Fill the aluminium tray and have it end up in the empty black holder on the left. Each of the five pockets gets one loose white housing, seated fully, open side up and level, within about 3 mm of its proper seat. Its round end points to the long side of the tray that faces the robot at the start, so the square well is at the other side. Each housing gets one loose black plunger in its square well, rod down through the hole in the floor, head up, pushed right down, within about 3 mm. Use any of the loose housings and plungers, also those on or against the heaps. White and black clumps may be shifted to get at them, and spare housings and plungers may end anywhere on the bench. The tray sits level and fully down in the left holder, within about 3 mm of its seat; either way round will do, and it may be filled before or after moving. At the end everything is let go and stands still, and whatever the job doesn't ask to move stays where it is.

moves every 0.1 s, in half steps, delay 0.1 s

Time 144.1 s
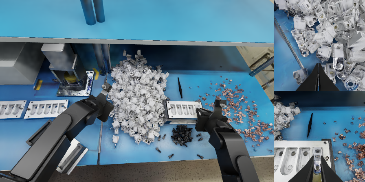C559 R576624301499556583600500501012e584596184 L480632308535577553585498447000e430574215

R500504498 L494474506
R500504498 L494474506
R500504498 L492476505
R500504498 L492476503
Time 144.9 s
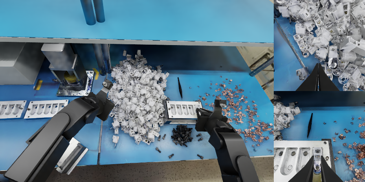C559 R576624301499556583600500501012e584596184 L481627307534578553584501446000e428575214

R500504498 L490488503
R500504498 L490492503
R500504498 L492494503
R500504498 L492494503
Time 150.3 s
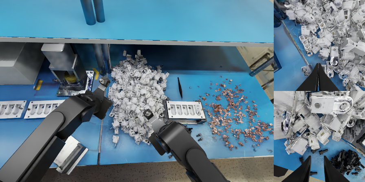C559 R533629273507598520571481568023e582580204 L479621308533577554585501447000e425575214

R537468522500412474500 L538462446500496496500
R527474520499450486500 L537480454
R523476518501456486500 L539482457502500496500
R517478513499434484500 L532484448498490500500
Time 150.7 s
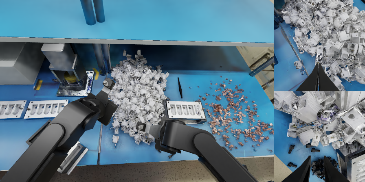C559 R535628274509597521520477595023e585566212 L484614300532577555586500449000e423580210

R519472519499444486500 L544486443
R516468523501444486500 L550496437502498496500
R511474517499430484500 L546500437502494498500
R503474512497440488500 L559504434498498496500
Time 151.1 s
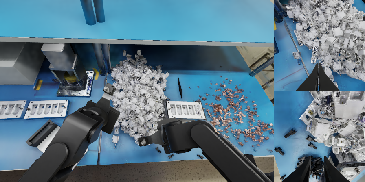C559 R539628275511597522463483591023e583556218 L487611291526577558591501458000e424587205

R491470513499438490500 L563510432498498496500
R487472511497424486500 L559512434500496498500
R480470503497432488500e478404535 L552518437500498498500
R480468503499428486500 L554530435498498496500
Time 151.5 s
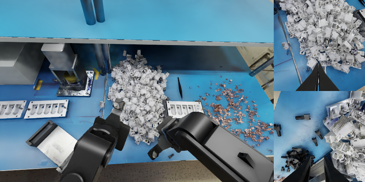C559 R539628277510597522426493567023e579544224 L495613280524577559593501462000e428593199

R486476497495418484500 L548534437498494498500
R485480489493432485500 L546536441e524526474
R487484489493426484500 L546542443498498496500e522524473
R483486489491420485500 L535544454500496498500
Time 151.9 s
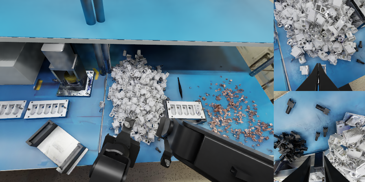C559 R539627279510596525402505519023e573530228 L501619271521576561595501467000e433598194

R489484485493438485500 L533546454
R491484489493428484507e506476496 L530544466496500498500
R485488485489416483507e512484495 L519536479
R489492479488448493500 L513532483
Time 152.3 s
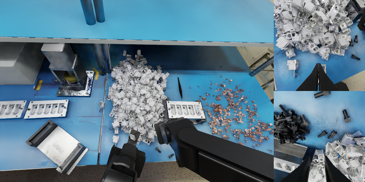C559 R536626278509596525409518464029e569524229 L505625266522575562595499468000e435601191

R507490486491438485500 L509530487
R500482496489410481500 L509524491e504498502
R510478501493424482500e516482493 L509518491e502496506
R506482506497444488500e516492493 L507514490
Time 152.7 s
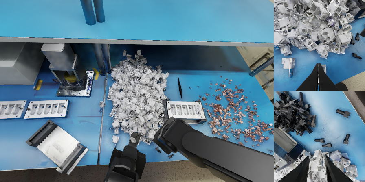C559 R536627276510597523446525419029e568521230 L507629263522576561595499467000e435602190

R500486504498472496495 L500504500
R499488508502498502495 L500504502
R492494505e531522490 L500504502
R488498501e535532488
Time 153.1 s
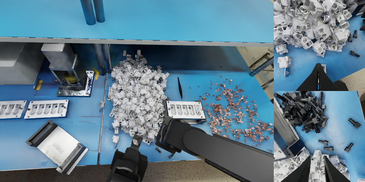C559 R537627277513596525460528413024e569523229 L507629263522576561595499468000e435602190

R486504495497506510500 Le495492512
R498496500500506506500 Le495490514
R495490508502504504500e531520488
R492492503e533530486 L494504502
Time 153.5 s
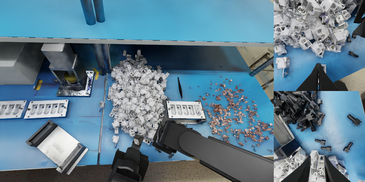C559 R534629276512596524460527412024e571528229 L508629264522576561595499467000e435601191

R496496498499506510500 L494504498
R506486502502504506500 L496504498
R505480508504504504500
R503480508 L502500498
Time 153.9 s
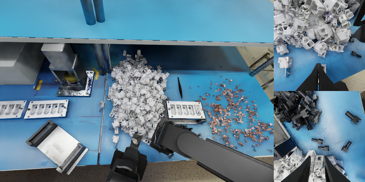C559 R533632275510597522458525412024e573532228 L506629264521577561595499468000e435601192

R504480506 L504498498
R504480506
R502486502
R498490500
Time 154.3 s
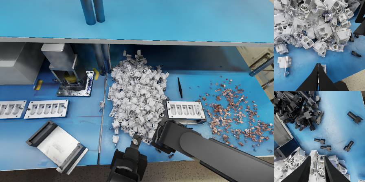C559 R534631276510597523457525413024e574531228 L507629264521577561595499468000e434601192

R494490500
R494492500
R498496498
hold
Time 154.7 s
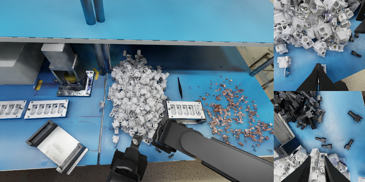C559 R534629276509597523457525413024e575531227 L507629263521577561595499468000e434601192

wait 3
R498502500
R498504500
R498510498
R496514498e513532493
R496516496e513536491
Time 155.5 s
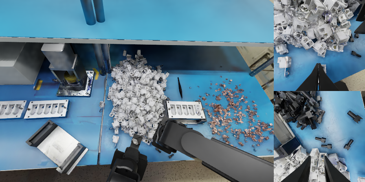C559 R534629277510596525458526413024e575531227 L507629264521577561595499468000e434600192

R497524490496504504500
R509518493
R508512499
R508510499
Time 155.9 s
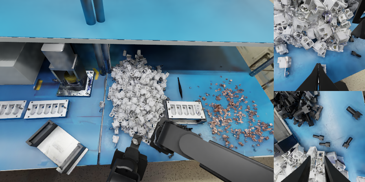C559 R532630276508597524457525413024e576535226 L507629264521577561595499468000e434600192

R508510499
R508510499
R508510499
R508510499
R506508498
R504504500
hold
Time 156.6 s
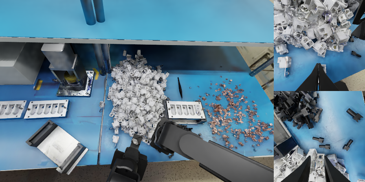C559 R533631276509597524457525413024e576535226 L507629264521577561595499468000e434600192

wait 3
R498502498
hold
R500502496
R500502494
R500502494
R501502492
R498502494e508510495
R496500494e506508496
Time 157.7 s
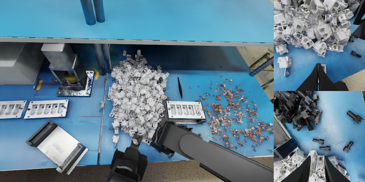C559 R534632276510597524457526414024e577536226 L507629264521577561595499468000e434600192

R494500496
R494496500
R494496498
R494496498
R494496498
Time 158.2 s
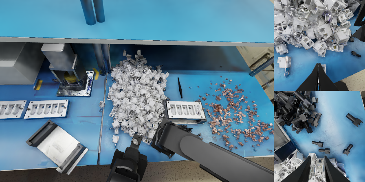C559 R534633275510597523457525414024e577537226 L507629264521577561595499468000e434600192

R496496500
hold
R500496502
hold
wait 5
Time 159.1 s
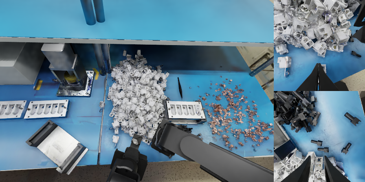C559 R534632275509597523457525413024e578537226 L507629264521577561595499468000e434600192

hold
R498500502
R496500504
R496500504
R494500506
R493500508
R493500508
R495502508
R495500510
R497500508
R497500510
R497502508
R497502510
R494500506
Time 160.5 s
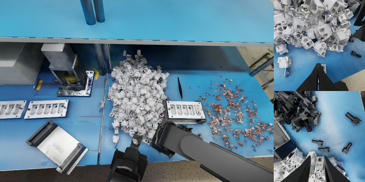C559 R534632275509597523456525414024e577537226 L507629264521577561595499468000e434600192

R494502502
R496500500
hold
hold
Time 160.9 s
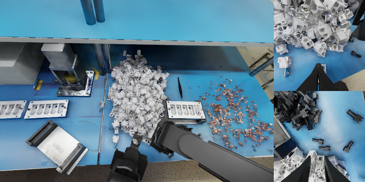C559 R533632276509597523457525414024e577537226 L507629264521576561595499468000e434600192

L500504500
L502506498
L502512498
L500520498
L496526496
L496526496
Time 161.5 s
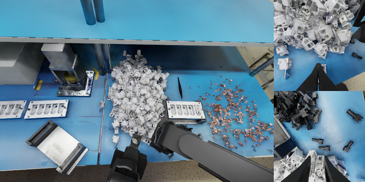C559 R533632276509597523457525413024e577537226 L506630265521576562595499468000e435600192

L498520494e498498504
L499520492e498496504
L498512496
L492506503
